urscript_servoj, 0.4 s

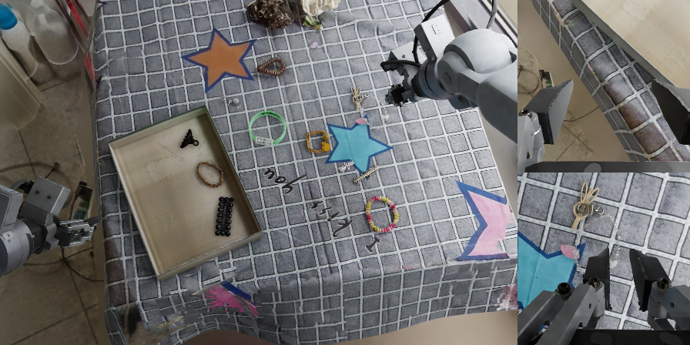R joints 34 61 -101 66 105 -35 -7, 657 -171 64, 30 20 -93, 57 -82 0, 19. L joints -21 20 84 -135 -81 31 -16, 313 353 121, 52 -12 -85, -23 -97 0, 69. Camera 115 10 972, 35 6 -93, 16 -99 0
servoj([0.5901, 1.0670, -1.7685, 1.1504, 1.8260, -0.6138, -0.1207]) # right
rq_move(206) # right
servoj([-0.3735, 0.3558, 1.4714, -2.3578, -1.4054, 0.5436, -0.2728]) # left
rq_move(76) # left

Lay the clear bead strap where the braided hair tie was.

servoj([0.5714, 1.0958, -1.8065, 1.1189, 1.8570, -0.5804, -0.1232]) # right
rq_move(204) # right
